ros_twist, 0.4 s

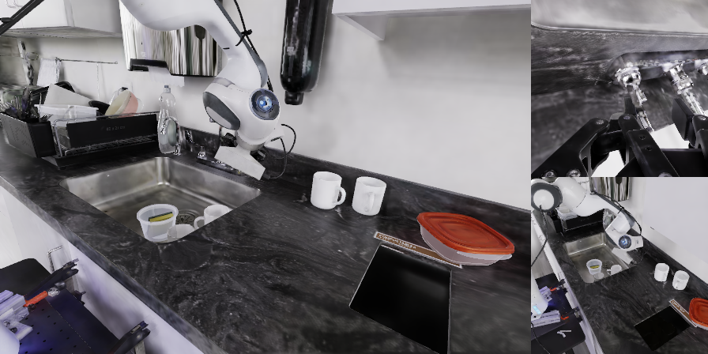R 694 40 236, 56 58 -59, -42 82 39, 40. Camera 13 -471 497, 80 48 -36, 54 -84 7

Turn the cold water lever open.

twist: {linear: {x: -0.023, y: 0.046, z: 0.002}, angular: {x: 0.00, y: 0.00, z: 0.00}}
gripper: {position: 0.040}
